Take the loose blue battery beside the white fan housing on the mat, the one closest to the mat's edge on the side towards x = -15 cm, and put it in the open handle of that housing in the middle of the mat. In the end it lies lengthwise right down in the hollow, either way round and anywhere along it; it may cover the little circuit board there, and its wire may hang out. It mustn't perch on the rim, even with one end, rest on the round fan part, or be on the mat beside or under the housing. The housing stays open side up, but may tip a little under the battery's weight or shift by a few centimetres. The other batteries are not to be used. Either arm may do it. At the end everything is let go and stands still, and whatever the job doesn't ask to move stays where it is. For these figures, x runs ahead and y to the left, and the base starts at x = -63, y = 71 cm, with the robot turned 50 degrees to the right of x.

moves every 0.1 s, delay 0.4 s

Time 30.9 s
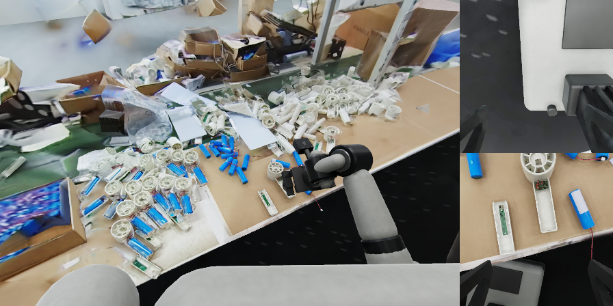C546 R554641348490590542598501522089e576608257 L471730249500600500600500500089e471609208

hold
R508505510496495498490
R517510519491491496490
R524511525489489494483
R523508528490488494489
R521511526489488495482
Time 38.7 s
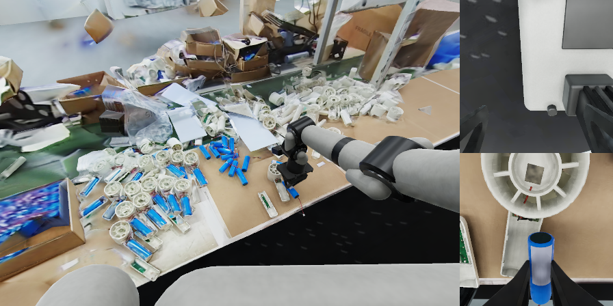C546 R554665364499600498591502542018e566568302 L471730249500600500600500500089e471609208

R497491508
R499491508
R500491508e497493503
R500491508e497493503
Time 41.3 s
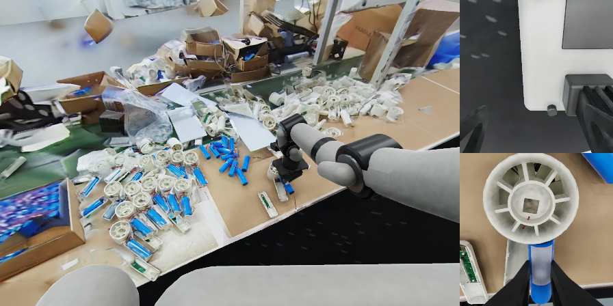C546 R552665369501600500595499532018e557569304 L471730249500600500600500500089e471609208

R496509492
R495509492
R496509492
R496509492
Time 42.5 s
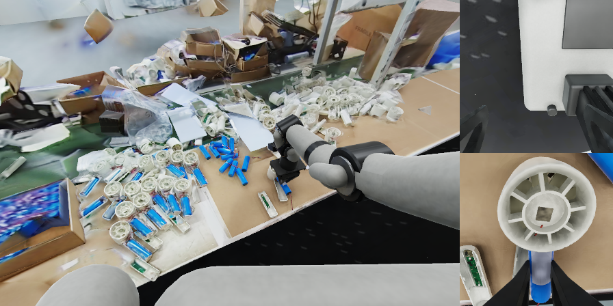C546 R550666369500600500595500532018e554571303 L471730249500600500600500500089e471609208

R502504494
R502504495
R504503496
R505501498
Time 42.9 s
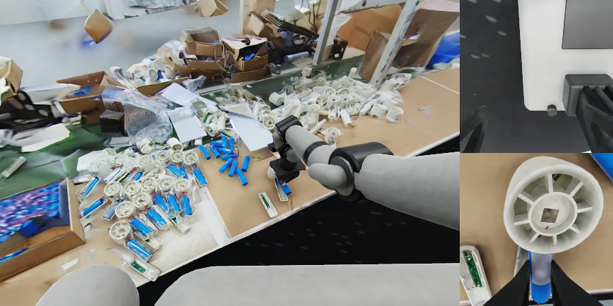C546 R550667369500600500594500533018e554571303 L471730249500600500600500500089e471609208

R504501498
R504501499
R504501499
R503501499
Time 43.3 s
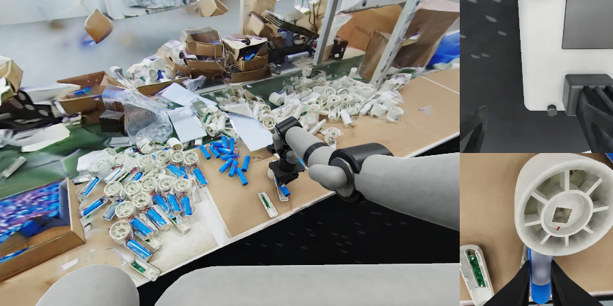C546 R549668368499600499595501533018e554571303 L471730249500600500600500500089e471609208

R502500499
R502500499
hold
R502500499
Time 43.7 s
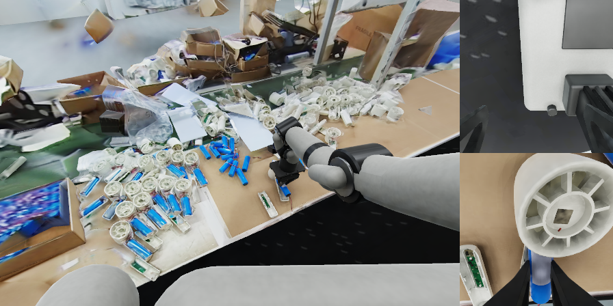C546 R550668368499600499595501532018e554571303 L471730249500600500600500500089e471609208

R502500499
R502500499
R502500499
R502500499
R502500498
R502496499
R502492499
R502489500
R504484505
R504480510e496469510
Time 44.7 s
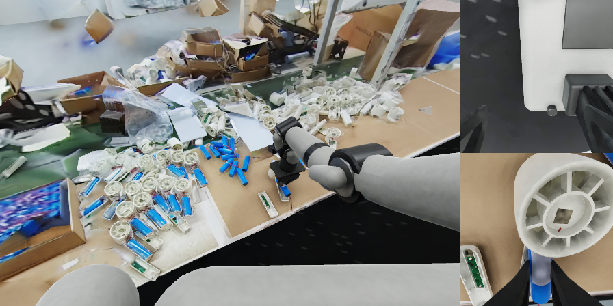C546 R550668368499600499595501532018e554571303 L471730249500600500600500500089e471609208

R502478513503500499490e492470509
R498481513503499500490
R490485513504498501490
R491489511503499501490
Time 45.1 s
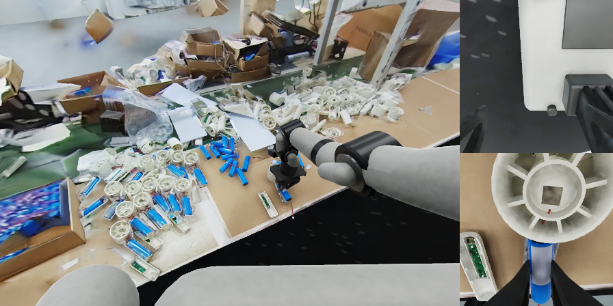C546 R550668363499600495595503531018e556567304 L471730249500600500600500500089e471609208

R493490510e500498500
R494489512
R497491508
R500494505
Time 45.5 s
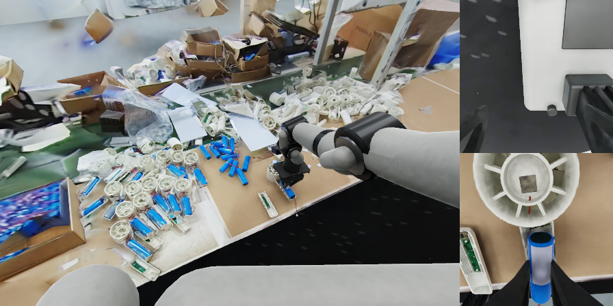C546 R552665364500600497595501531018e554560306 L471730249500600500600500500089e471609208

R500495505
R499496504
R499498501
hold
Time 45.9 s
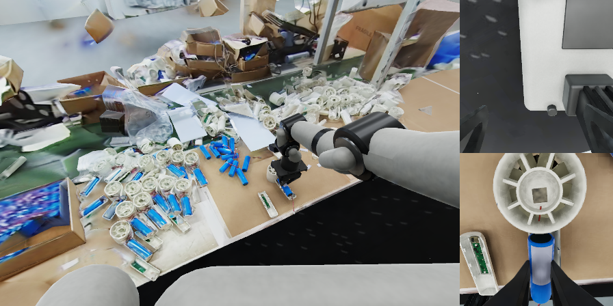C546 R550664366499600498595502532018e554560306 L471730249500600500600500500089e471609208

hold
hold
hold
R503501500500495500490
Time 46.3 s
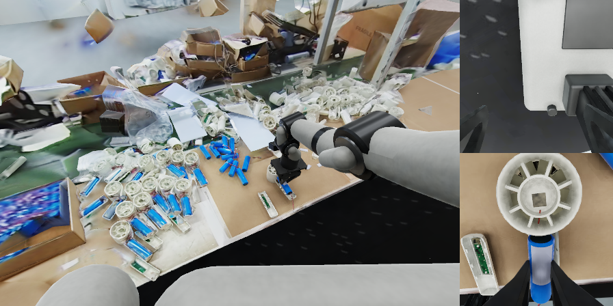C546 R550663367499600499595501532018e554560306 L471730249500600500600500500089e471609208

R506502499500490500490
R506503499500489501490
R505503500501494500490
R500505501
R498505500
R498503500
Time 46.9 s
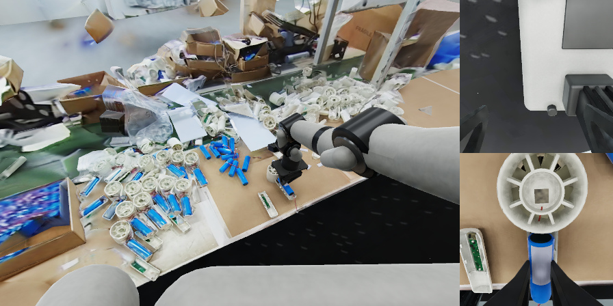C546 R551664366500600498592501540018e553559307 L471730249500600500600500500089e471609208

R501502498
R502501499
hold
hold
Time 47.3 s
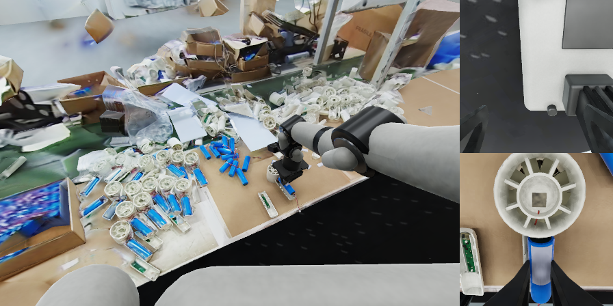C546 R552665367499600500590501544018e553558307 L471730249500600500600500500089e471609208

hold
hold
hold
hold
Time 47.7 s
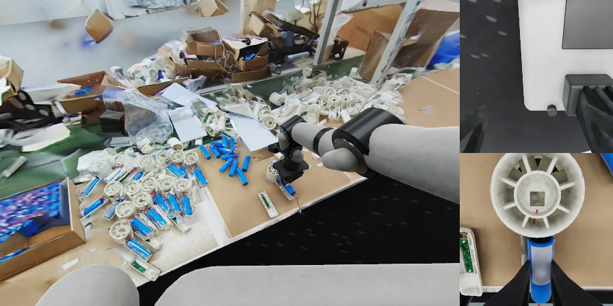C546 R552665367500600500590500544018e553559306 L471730249500600500600500500089e471609208

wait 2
R498502498499501501490
R496504497
R497504497
R499505498
R499506500
R500506499
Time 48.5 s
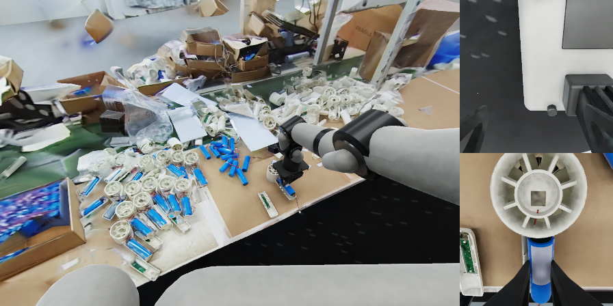C546 R552666367499600500590501543018e554560306 L471730249500600500600500500089e471609208

R502504497
R502501499
hold
hold
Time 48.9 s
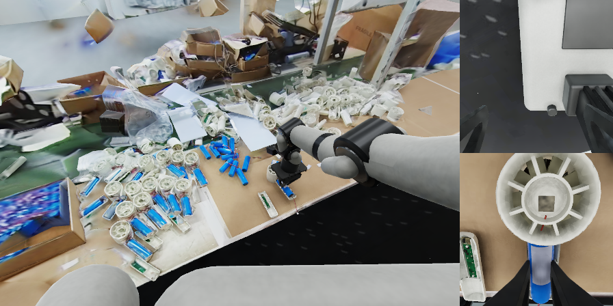C546 R551668366498600499590502543018e555563305 L471730249500600500600500500089e471609208

hold
hold
R501500500500500500515
R501500500500500500515
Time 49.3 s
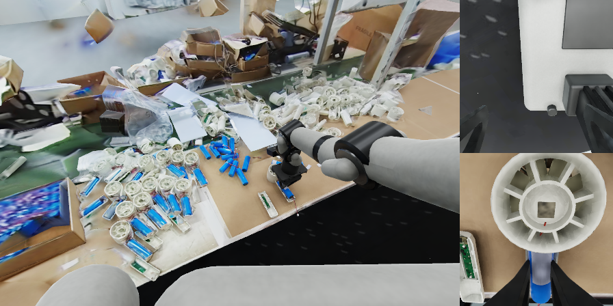C546 R551668366498600499590502543018e555564305 L471730249500600500600500500089e471609208

R500500500500500500514
hold
hold
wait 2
R499490501503500501526
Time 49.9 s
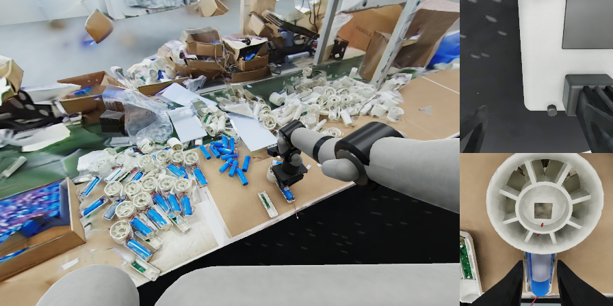C546 R551669366499600499590502543031e555564305 L471730249500600500600500500089e471609208

R499482501506500503526
R500472506511500504540
R493469516511499505528
R489480509505500504516 L501498501
R494491504e506489504 L501499503
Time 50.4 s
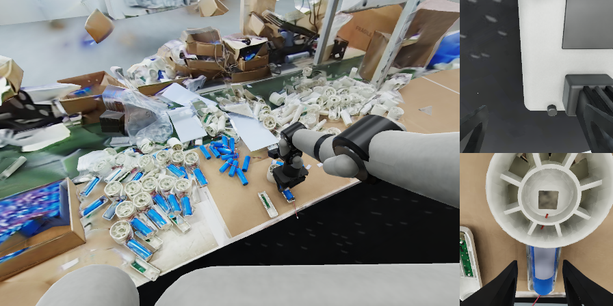C546 R553669363498600499591502542048e553559306 L471730249500600500600500500089e471609208

R498498500e506494503
hold
R502499501
R501499500
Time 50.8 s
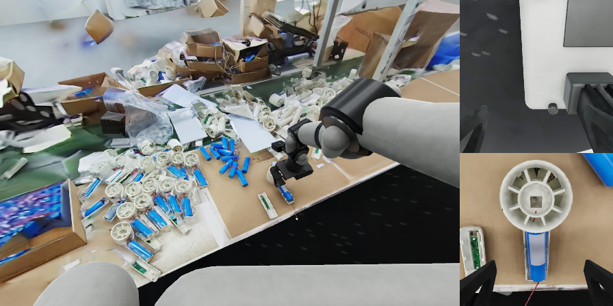C546 R552663367494599510591502541081e546548308 L470732248499600499600501501089e471609210

R501499500
hold
hold
hold
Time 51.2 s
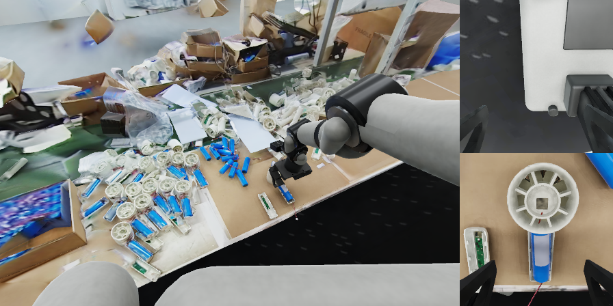C546 R551663367493599510591503542081e548547308 L470733249499600500600501501089e471609210

hold
hold
hold
hold
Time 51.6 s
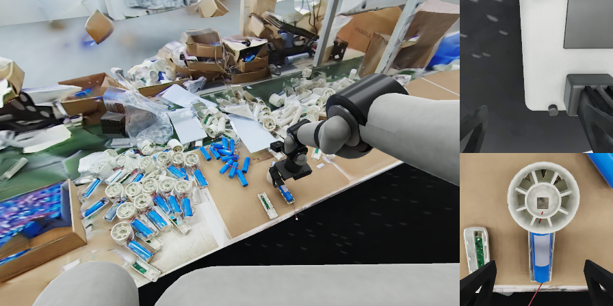C546 R551663367493599510591503542081e548547308 L470733249499600500600501500089e471609210

hold
hold
hold
hold
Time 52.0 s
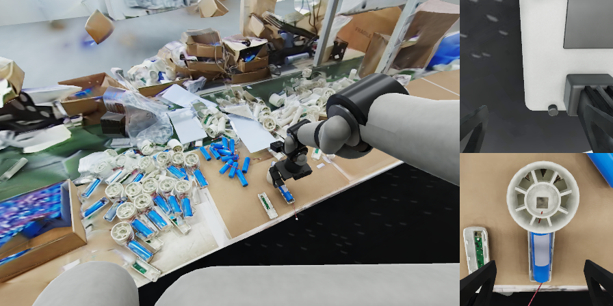C546 R551663366493599510591503542081e548547308 L470733249499600500600501500089e471610210

hold
hold
hold
hold
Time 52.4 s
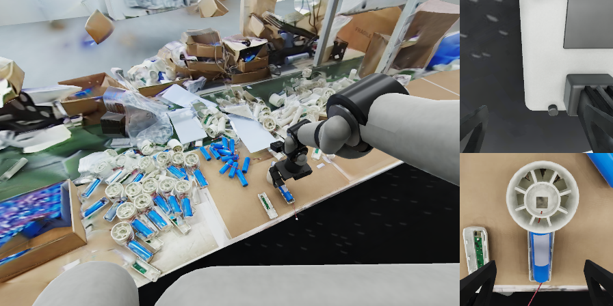C546 R551663366493599510591503542081e548547308 L470733249499600500600501500089e471610210

done
